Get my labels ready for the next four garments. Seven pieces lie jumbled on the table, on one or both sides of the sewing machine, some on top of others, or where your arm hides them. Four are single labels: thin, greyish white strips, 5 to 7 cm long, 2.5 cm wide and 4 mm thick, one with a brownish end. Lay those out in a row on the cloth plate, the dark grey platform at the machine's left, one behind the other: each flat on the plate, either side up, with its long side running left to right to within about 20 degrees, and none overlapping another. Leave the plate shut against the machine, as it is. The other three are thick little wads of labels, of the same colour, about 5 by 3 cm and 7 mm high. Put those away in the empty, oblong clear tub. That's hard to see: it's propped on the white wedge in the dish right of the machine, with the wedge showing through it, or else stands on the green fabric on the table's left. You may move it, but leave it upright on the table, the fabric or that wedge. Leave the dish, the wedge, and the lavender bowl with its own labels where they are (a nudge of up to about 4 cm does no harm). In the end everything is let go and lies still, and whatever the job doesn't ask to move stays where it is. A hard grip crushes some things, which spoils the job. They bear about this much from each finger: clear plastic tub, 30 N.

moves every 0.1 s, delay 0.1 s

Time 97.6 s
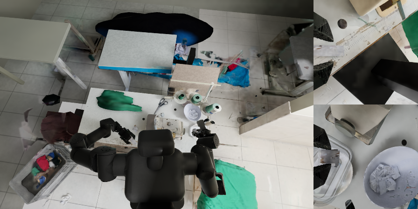C570 R584835311485593535593501537029e581752214 L446852292537586466432501426041e384737266

R510512501
R510512501
R506507501500501499514e507498501
R503502500500501499514e506497500
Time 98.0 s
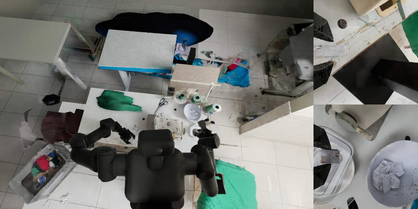C570 R588839312486593535593501536031e582753214 L446852292537586466432501426041e384737266

R501499499500499499511
R501500498500499500505
hold
hold
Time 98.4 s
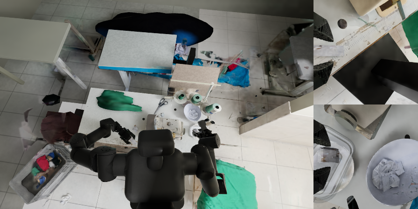C570 R588839312486592535593500537042e583752214 L446852292537586466432501426041e384737266

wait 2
R497495498
R493491497
R491488497
R490488496
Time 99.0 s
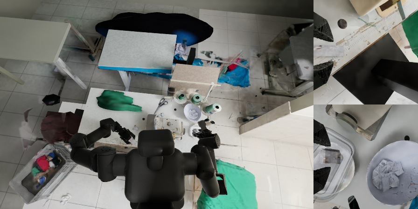C570 R587837311486593535593500537042e583751213 L446852292537586466432501426041e384737266

R490488496
R490489496
R490489496
R491491497e505496498
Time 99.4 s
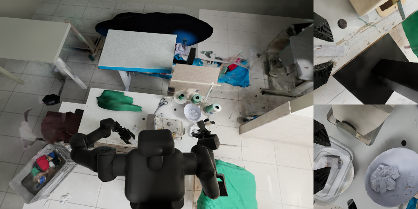C570 R583832309486593535593500537042e583750211 L446852292537586466432501426041e384737266

R493493494500495500500e513491495
R496494489499490499500
R496495486499489499500
R497497486499489499500
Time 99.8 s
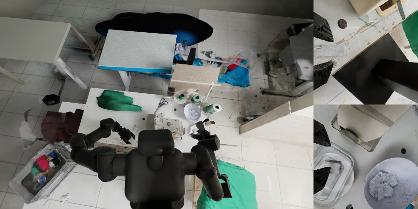C570 R581829307484593534590500544042e587747209 L446852292537586466432501426041e384737266

R498499486499490500500
R500500487499490500500
R501500488499492499500
R501501489499493499500
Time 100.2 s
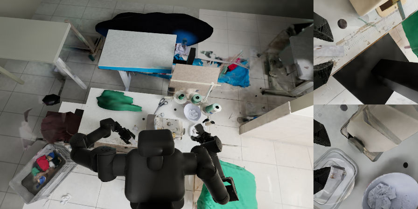C570 R580829302479593530582500557042e592741206 L446852292537586466432501426041e384737266

R500500491500493500500
R501500491500493499500
R501501491499494499500
R500500492499495500500
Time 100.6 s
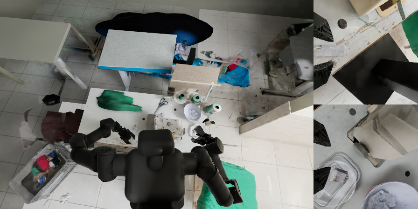C570 R580829298477593528576499564042e596737204 L446852292537586466432501426041e384737266

R500500494499495500500
R500500495499496500500
R500500496500496500500
R500500495500496500500
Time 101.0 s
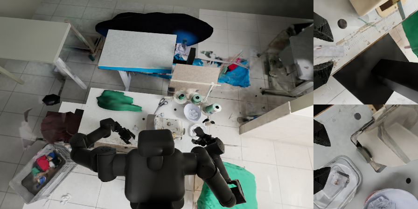C570 R579828296476594525572500569042e598734204 L446852292537586466432501426041e384737266

R501501494500496500500
R501500495500496499500
R501501494499497499500
R499500495499496500500
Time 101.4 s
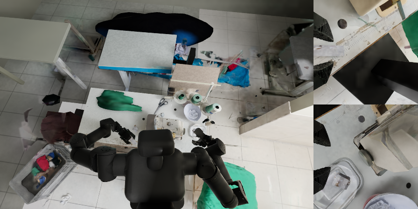C570 R580829294475594524568500573042e600732203 L446852292537586466432501426041e384737266

R498500495500495500500
R500500494500496500500
R501500494500496500500
R501500496
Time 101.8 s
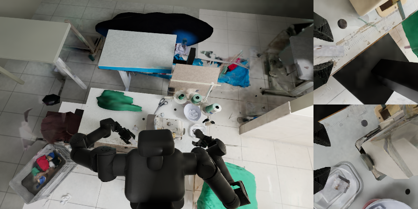C570 R579828292473594522563500578042e601730203 L446852292537586466432501426041e384737266

R501500498
hold
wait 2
L499511504
L498520507
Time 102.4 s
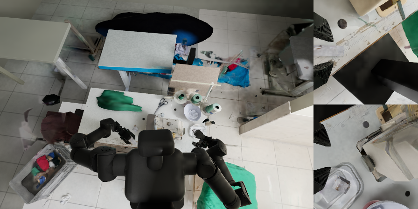C570 R580828292473594522563500578042e601729203 L446853292538586466432501426041e385737267

L498516504
L498508502
L499506500
L500506500
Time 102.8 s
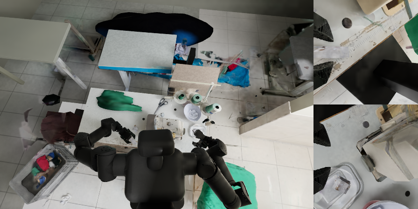C570 R580828292473594522563500578042e601729203 L445858294537586466432501426041e388740269

L500506499
L499503500500500501471
L499501500500500501471
L500500500500500500478
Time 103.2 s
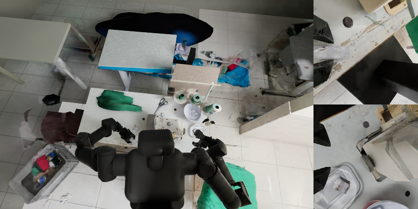C570 R580828292473594522563500578042e601729203 L445859294537587466432500426028e390741269

L499501500500500500491
L499501500500500500490
L499501500500500500490
L499486500
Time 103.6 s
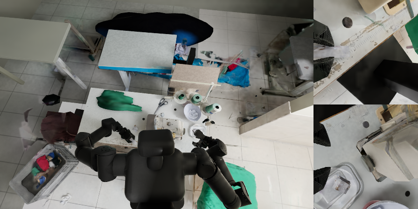C570 R580828292473594522563500578042e601729203 L445859294537586466432500427022e389741269

L499471500
L500477500
L501492499
L501499498
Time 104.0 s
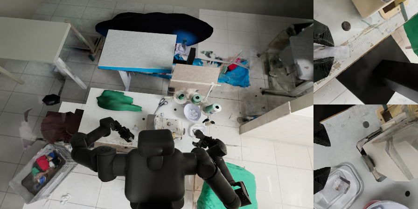C570 R580828292473594522563500578042e601729203 L445852294537587467432501426022e385737267

hold
hold
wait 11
L509485516499494500490
L518469532499488500490
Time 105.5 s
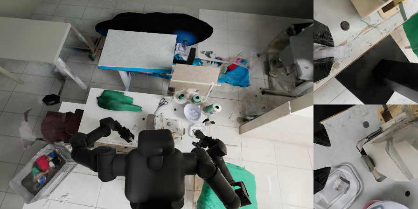C570 R580828292473594522563500578042e601729203 L446851294538586466434500425022e385736267

L523462543501487499490
L523461542501487498490
L524462542501487499490
L523462542501487499490
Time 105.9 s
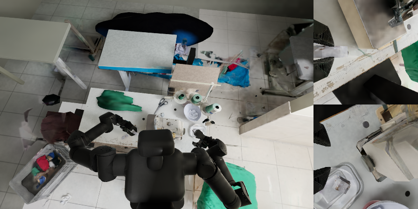C570 R580828292473594522563500578042e601729203 L454837309544585473450499414022e383734269

L525471536501489498490
L524480530501490499490
L525484525500491499490
L517488518500495499490
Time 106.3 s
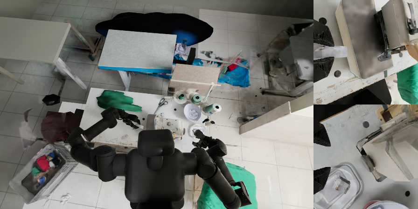C570 R580828292473594522563500578042e601729203 L465826324550585482466499406022e385734272

L520494517501494499490
L526497520500492500490
L533496521500492499490e520518509
L523496516501494499490e514513505
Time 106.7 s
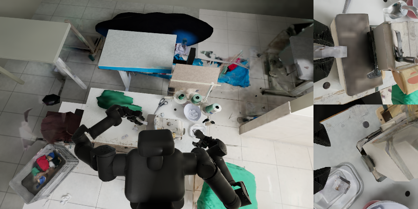C570 R580828292473594522563500578042e601729203 L473824330551585486475499403022e389737276

L522500513500494499490
L527503517500492499490
L534501520501492499490
L522500514501494500490
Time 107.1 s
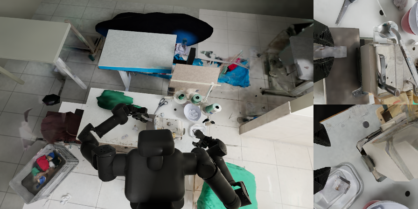C570 R580828292473594522563500578042e601729203 L483824336553584491485499401022e397743279

L518510511500497499490
L516521510500498500490
L512517507
L505509505
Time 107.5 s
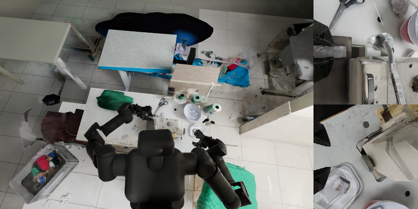C570 R580828292473594522562500578042e601729203 L490829340554584494489499401022e404746282

L501506508
L501506508
L501506508
L500505506
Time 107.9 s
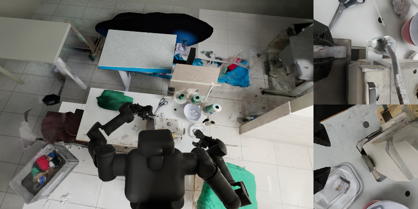C570 R580828292473594522562500578042e601729203 L491832343554584494489499401022e406747283

L500503503
L499503501500499500514
L499503501500499500509
L499503500500499501507
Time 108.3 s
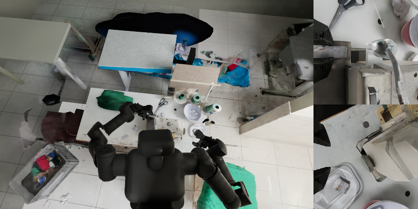C570 R580828292473594522562500578042e601729203 L492832344555583494490500401029e407747284

L499502500
L499502500
L499502500
L499502500
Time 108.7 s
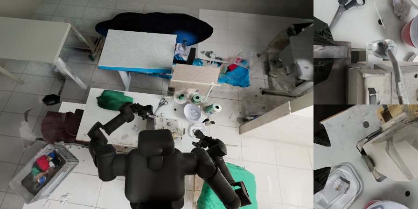C570 R580828292473594522562500578042e601729203 L492832344555584494490500400029e407747283

L495488500
L491474501
L495478502
L500489504
L501497500
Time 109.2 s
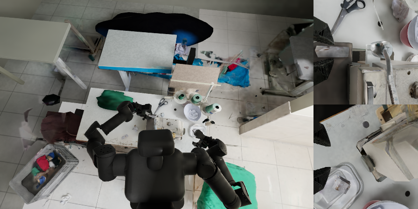C570 R580828292473594522562500578042e601729203 L489827344554584495491500400029e404745283

L501498500
L501498500
L501498500
L501498501
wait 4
L485497501500500500505
L470495502500500500505
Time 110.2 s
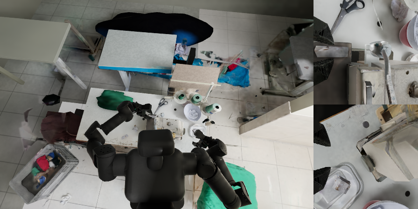C570 R580828292473594522562500578042e601729203 L489826344554584494490499400030e403745283

L461496503501499501500
L475498500
L476503496500499501506
L470506493500499501506
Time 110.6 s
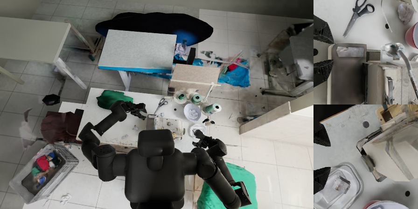C570 R580828292473594522562500578042e601729203 L476824344554584495491500400034e396741279

L462508492500499502505
L476505495
L482512490
L482520484500499500500
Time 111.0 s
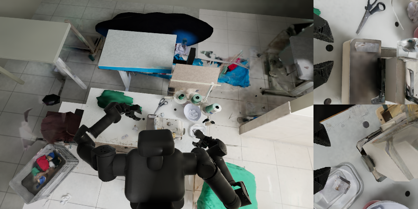C570 R580828292473594522562500578042e601729203 L466826342553585496491501400038e391739275

L475527478
L484518484
L487519484499499502500
L488523481
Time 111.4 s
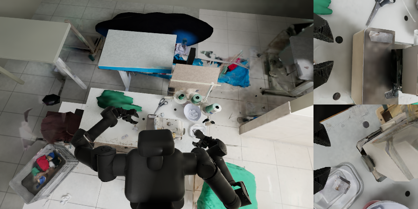C570 R580828292473594522562500578042e601729203 L459834336552585497493500400038e388739271

L485528476
L488521482499499501500
L490517485
L492516487
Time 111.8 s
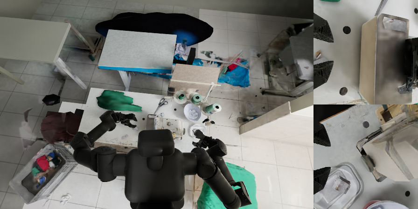C570 R580828292473594522562500578042e601729203 L454842330551586497494500400038e387739267

L491516486
L493513489500499501500
L494510491
L495508492
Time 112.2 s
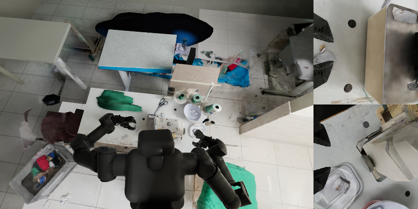C570 R580828292473594522562500578042e601729203 L452847326551586498495500400038e387740265

L495507494
L496507494
L496507494
L496506494
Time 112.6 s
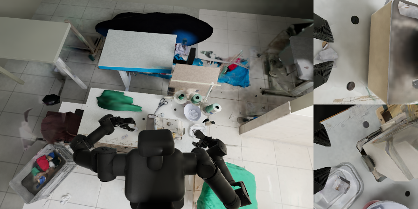C570 R580828292473594522562500578042e601729203 L450849324551586498495500400038e387740264

L497506495
L498504496e502504495
L499502497
hold
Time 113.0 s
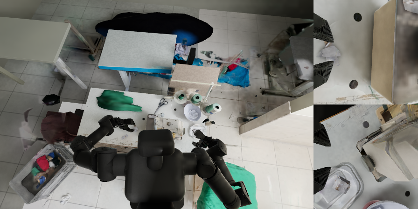C570 R580828292473594522562500578042e601729203 L449851323550586498495500400038e387741263

hold
hold
L499512499
L497522500500502500500
L497517500
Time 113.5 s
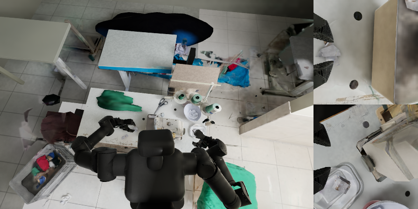C570 R580828292473594522562500578042e601729203 L449855322551586497493500400038e388742263

L498508502
L499505502
L499506500
L500505501
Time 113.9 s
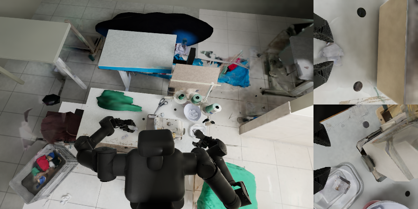C570 R580828292473594522562500578042e601729203 L449858322551586497493500400038e391744264

L500503501500500501473
L500501501500500500473
L499501501500500500479
L498502500500500501490
